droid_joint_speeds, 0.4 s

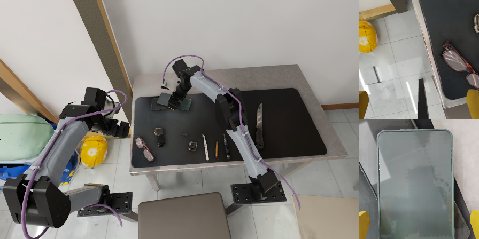R joints 28 149 135 -55 -16 -37, 490 4 37, 16 40 -90, 93 -37 0, 92. L joints -9 70 60 -60 2 5, 258 261 162, 32 -8 -94, -26 -97 0, 92. Camera -150 9 861, 53 -2 -85, -7 -100 -2

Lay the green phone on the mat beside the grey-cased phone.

[0.00, -0.01, -0.03, 0.02, 0.00, 0.00, 0.00, 0.00, 0.00, 0.00, 0.00, 0.00, 0.00, 0.00]
